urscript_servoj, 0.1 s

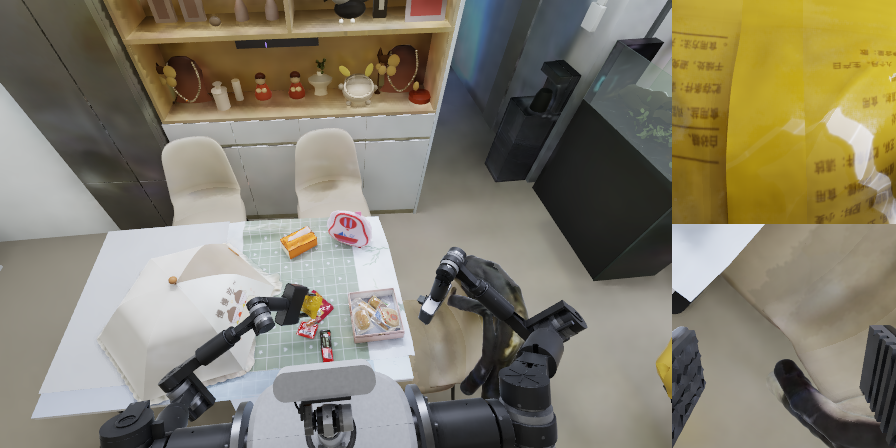R joints -49 47 53 -114 62 116 2, 406 -373 169, -1 -1 -100, 73 -68 0, 55. L joints 47 81 -31 -97 -38 71 -121, 505 68 138, 33 -54 -77, 72 -39 58, 76. Camera -103 -16 1342, 64 -4 -77, -9 -100 -2
servoj([-0.8513, 0.8275, 0.9216, -1.9942, 1.0886, 2.0246, 0.0351]) # right
rq_move(80) # right
servoj([0.8274, 1.4217, -0.5439, -1.6960, -0.6609, 1.2431, -2.1139]) # left
rq_move(12) # left

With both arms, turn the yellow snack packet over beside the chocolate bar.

rq_move(78) # right
servoj([0.9330, 1.3982, -0.5841, -1.7428, -0.5777, 1.0968, -2.1375]) # left
rq_move(23) # left
